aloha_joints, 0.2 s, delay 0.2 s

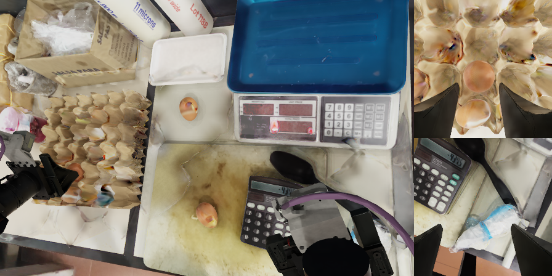R joints 10 59 55 -47 -8 -10, 253 -170 188, 60 24 -76, 37 -93 0, 81. L joints 37 94 67 -30 22 28, 338 423 116, 63 0 -78, 2 -100 3, 48. Camera 290 -200 744, 19 38 -90, 8 -92 -37
[0.648, 1.646, 1.161, -0.519, 0.392, 0.496, 0.55, 0.169, 1.027, 0.957, -0.812, -0.140, -0.168, 0.93]

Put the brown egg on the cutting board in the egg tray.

[0.491, 1.594, 1.336, -0.807, 0.170, 0.297, 0.54, 0.169, 1.027, 0.957, -0.812, -0.140, -0.168, 0.93]
